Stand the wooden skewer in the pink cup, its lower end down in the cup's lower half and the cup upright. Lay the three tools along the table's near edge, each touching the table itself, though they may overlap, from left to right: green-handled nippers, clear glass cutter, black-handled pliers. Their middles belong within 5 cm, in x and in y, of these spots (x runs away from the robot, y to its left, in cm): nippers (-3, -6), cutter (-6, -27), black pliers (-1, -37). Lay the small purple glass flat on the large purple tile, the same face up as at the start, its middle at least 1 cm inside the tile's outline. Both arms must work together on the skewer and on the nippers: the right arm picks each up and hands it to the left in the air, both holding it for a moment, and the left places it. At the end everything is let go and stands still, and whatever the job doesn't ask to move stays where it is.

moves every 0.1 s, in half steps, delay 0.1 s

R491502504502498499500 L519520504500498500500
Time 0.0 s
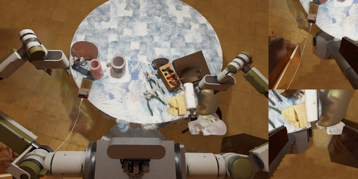C570 R611765342498600499600502494084 L418722353502600501600498497084

R478504507503496501500 L540544509501496502500
R465506512504494502500 L562570514498494501493
R458508513506492501500 L578588515498492501493
R449512517507490500500 L585596515499492503492
R442512522507490500500 L585598515499492503494
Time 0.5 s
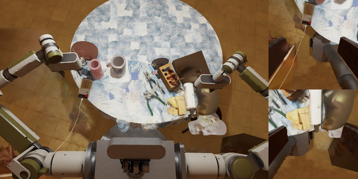C570 R604766345498600504600502497084 L431736357502600501600498505078

R440512521507488500500 L587598514498492501492
R437512521507488500500 L587598514498492501494
R437514521508488502500 L587596514498492501492
R437514521508488502500 L588596513498492501494
R437514521507488500500 L590596512498490501492
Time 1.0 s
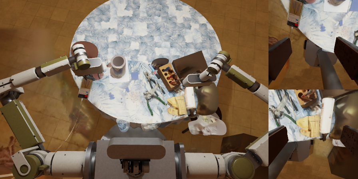C570 R589769352497599511600503507084 L452761363501600501599499514066

R435514522509488499500 L590598512500492500494
R437514521510488501500 L590596512500492500492
R437514521508488502500 L590596512498492501494
R437512521507488500500 L592596511498492501492
R437512521507488500500 L593596510498492501494
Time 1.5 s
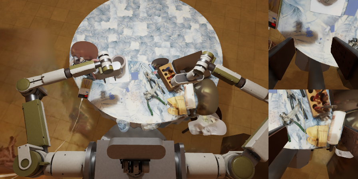C570 R574773358495598519599501516084 L474785368500600500597500524055

R438512519507490500500 L592596511500492500492
R442512517507490500500 L590596509500490500494
R450512514506490501500 L573602504499492498495
R457510512506492501500 L559608502
R467506508503494501500 L534590497498498501500
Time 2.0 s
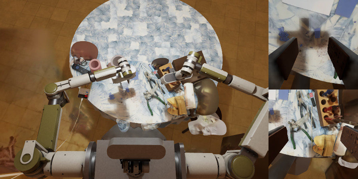C570 R562775364494597525597500523084 L493808373500600500595500533046

R473504503503494501500 L518566491
R486502500 L512534492
R493502497 L508510494
R495502496 L507500496
R495500496 L507500496
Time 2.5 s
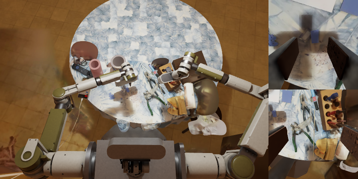C570 R557776366493596527597500525084 L496822373499600499594502534045

R495500496 L507502496
R495500496 L505500497
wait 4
L502518499
L502538499500496500500
L503556493500494500492
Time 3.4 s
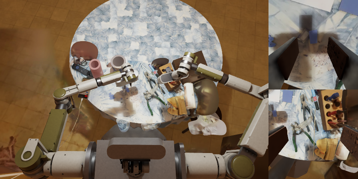C570 R557776366493596527597500526084 L497824373499600500594501534045

L504566492500494500492
L504556492500494500495
L503542493
L502526496
L502514499
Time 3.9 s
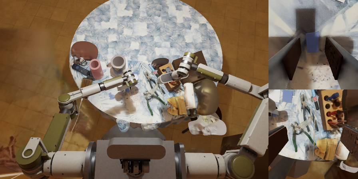C570 R557776366493596527597500526084 L497838371499600500592501538037

L502508499
L500508500
L500504500500498500476
L500500500500498500476
L499500498500500500491
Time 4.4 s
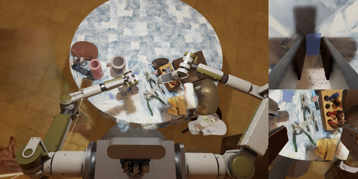C570 R557776366493596527597500526084 L499839372500600501592500538020

L500500500500500500494
L500500500500500500494
L500500500500500500494
L500500500500500500504
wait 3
R497526492494502492487 L501476504
R492552484489504483487 L506450508501498497500
R483574475484504477475 L524452551504490492500
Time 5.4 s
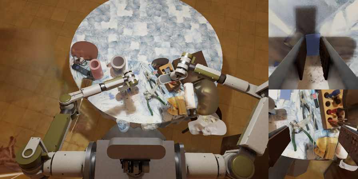C570 R557780364497597524597497525075 L499837371500600500592500539019

R481588472482506473479 L541464586507484488500
R482602469482506473474 L552476600510482486500
R486612471483504475480 L559486603509480484500
R497616478485504481484 L541514572507486488500
R504616485489502488490 L527538540504492495500
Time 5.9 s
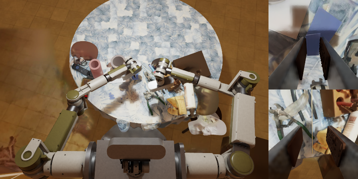C570 R554805358521597510595478522034 L509830394511599508584487552019

R512590492496502493500 L511540512
R511564495 L509528499
R506532498 L503514498
R503510498
hold
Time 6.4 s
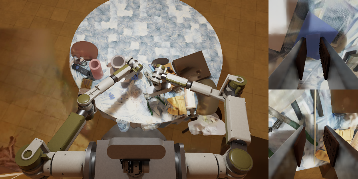C570 R556822357525597506594474521028 L511838397512599508583486554019

hold
hold
R506518501500500500494 L498500501502500499515
R510536501500500500494 L500500500500500500515
R516550499498500501491 L497476499500500500506
R519558499498502501493 L500452500
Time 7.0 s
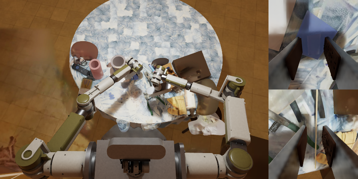C570 R557825357525597507594474522023 L511837397512599509583485554033

R516548499 L497424502
R511536498 L489402505
R504522499 L483392507498498501500
R504514499 L476390507499494503500
R503508501 L467392505499492503500
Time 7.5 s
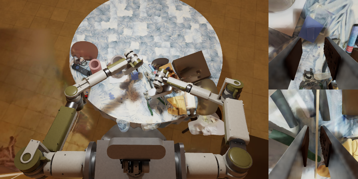C570 R560836357525597506594475521016 L510814397511599508582486555033

R502506499 L460394505498492504500
R500504500500500500484 L457400507498492504506
R500502500500500500484 L460404505498492504506
L466428503498492501500
L476448504500494500500
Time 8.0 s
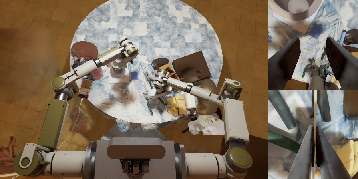C570 R560837357525597506594475521001 L500788398508600506578490561039

L487476502
L498492501
L499500498
hold
hold
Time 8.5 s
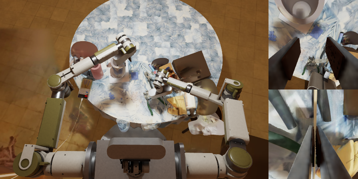C570 R560837357525597506594475521001 L498783398507600506577490563039

hold
hold
hold
hold
hold
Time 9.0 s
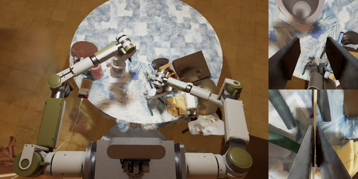C570 R560837357525597506594475521001 L498783398507600506577490563039

hold
hold
hold
hold
hold
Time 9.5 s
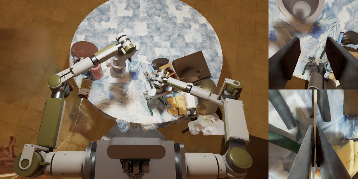C570 R560837357525597506594475521001 L498783398507600506577490563039

hold
hold
hold
hold
hold
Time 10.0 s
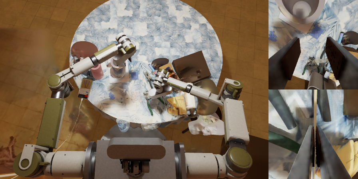C570 R560837357525597506594475521001 L498783398507600506577490563039

hold
hold
R493472497514496503499 L488476501
R487444494526492507499 L475452502498498501500
R474418493536488510499 L462430504498496504500
R466402499543486514499 L455418504498494504500
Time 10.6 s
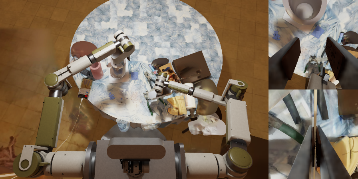C570 R558830357521596519594475521001 L494777398507600505577492564039

R441400513541484518499 L453412505498494501500
R426404526537484519499 L450412505498494501500
R414408533535482520499 L450412505499494503500
R412410535535482520499 L453410505499494503500
R411414536533484521499 L453410505498494501500
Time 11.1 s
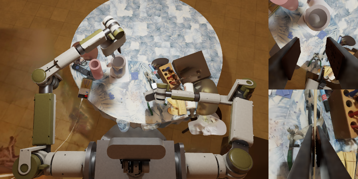C570 R541805362501584554595482527001 L482755398504600503573495568039

R407418538532484522499 L453412505498494501500
R404422540530482523499 L453412505
R402426541529480522499 L452412503499494503500
R400432545529480522499 L452412503499492503500
R397438547527480523499 L455412504
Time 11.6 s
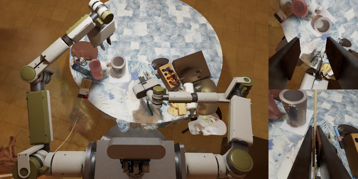C570 R515784373474563573592492540001 L469732398501600502569498572039

R398444549526480524499 L455412504498496501500
R398446549524478522499 L455412504498494501500
R398450549526478521499 L463430503498494501500
R396450550527478523499 L472448502
R395450548524478522499 L487472502
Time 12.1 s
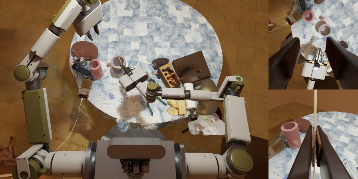C570 R487768387447535577582499557001 L457711399500600500566500575039

R395448548524478522499 L498494501
R397450547524478522499
R400452548523478520499
R422464535517484515499
R443474523514490510499
